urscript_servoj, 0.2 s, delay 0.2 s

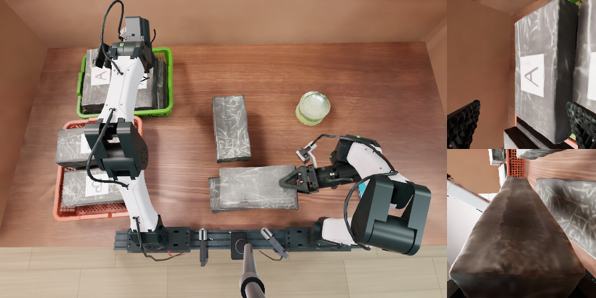R joints -13 89 42 -90 -62 -51, 147 -132 169, -12 94 -32, 4 -32 -95, 48. L joints 0 127 118 -55 -51 19, 508 389 220, 27 77 -58, 4 -61 -79, 88. Camera 15 26 913, 31 2 -95, 0 -100 -2
servoj([-0.2316, 1.5586, 0.7309, -1.5728, -1.0844, -0.8964]) # right
rq_move(116) # right
servoj([-0.0074, 2.2157, 2.0591, -0.9536, -0.8899, 0.3380]) # left
rq_move(0) # left

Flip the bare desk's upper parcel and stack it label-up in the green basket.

servoj([-0.2304, 1.5570, 0.7338, -1.5733, -1.0935, -0.8964]) # right
rq_move(240) # right
servoj([-0.0040, 2.2156, 2.0564, -0.9580, -0.8794, 0.3384]) # left
